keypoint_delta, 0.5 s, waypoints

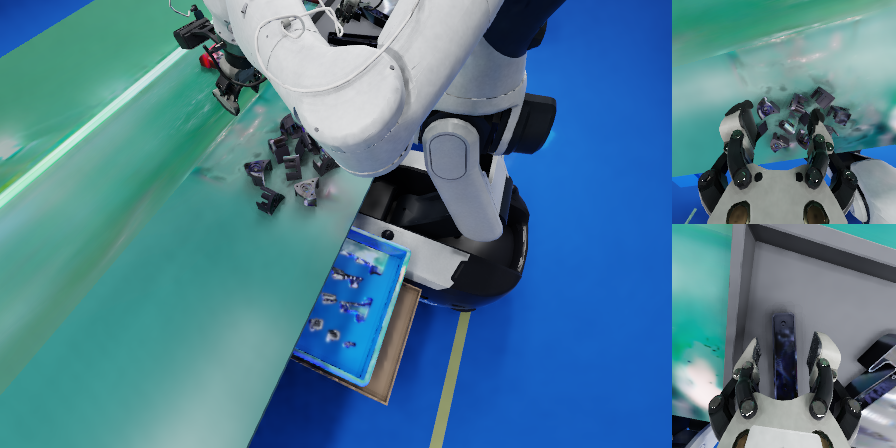R 34 576 1082, -42 91 6, 14 0 99, 68. L -193 453 552, -25 95 18, 58 0 81, 69. Camera 643, 4 88 46, 100 -4 0

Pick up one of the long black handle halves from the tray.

R497541501503499501497499493 L500500500497500496503500504
